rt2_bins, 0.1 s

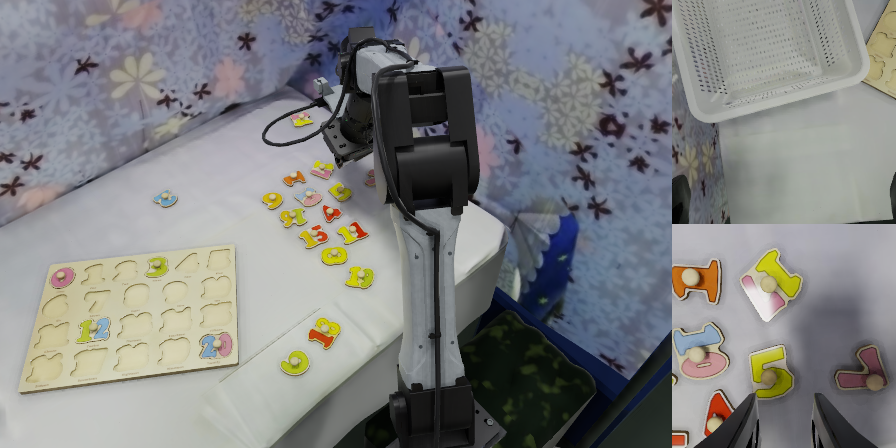R 440 -448 80, 34 -3 -94, -12 -99 -1, 29. L 267 275 313, 48 1 -88, 1 -100 0, 98. Camera -130 6 707, 54 -41 -74, -61 -80 0

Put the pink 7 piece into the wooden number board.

0 127 121 126 128 128 129 182 128 128 128 128 128 128 0
